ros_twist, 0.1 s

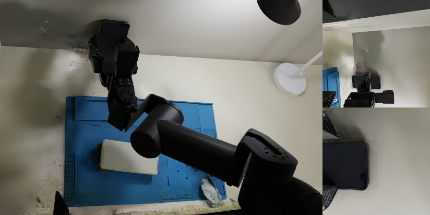R 667 16 101, 96 1 -29, 1 -100 0, 75. L 272 224 238, 96 -14 -23, -14 -99 0, 108. Camera 160 199 846, 36 -35 -87, -13 -94 32

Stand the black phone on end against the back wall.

right_twist: {linear: {x: 0.000, y: 0.000, z: 0.000}, angular: {x: 0.00, y: 0.00, z: 0.00}}
right_gripper: {position: 0.041}
left_twist: {linear: {x: 0.000, y: 0.000, z: 0.000}, angular: {x: 0.00, y: 0.00, z: 0.00}}
left_gripper: {position: 0.108}
